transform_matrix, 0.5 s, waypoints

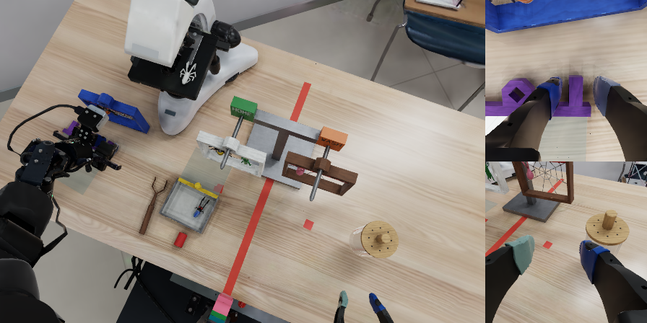R 178 -207 172, 88 40 -25, 41 -91 -1, 42. L 286 383 14, 50 -7 -87, -12 -99 1, 29. Camera 160 -3 820, 25 10 -96, 38 -93 0
right matrix: 0.235 0.410 0.881 0.178 0.099 -0.912 0.398 -0.207 0.967 -0.006 -0.255 0.172; gripper: 0.042
left matrix: 0.860 -0.120 0.496 0.286 -0.097 -0.993 -0.072 0.383 0.501 0.013 -0.865 0.014; gripper: 0.029

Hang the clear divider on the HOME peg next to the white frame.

right matrix: 0.236 0.411 0.881 0.178 0.099 -0.912 0.399 -0.207 0.967 -0.007 -0.255 0.172; gripper: 0.040
left matrix: 0.861 -0.118 0.495 0.284 -0.096 -0.993 -0.070 0.385 0.500 0.013 -0.866 0.013; gripper: 0.000
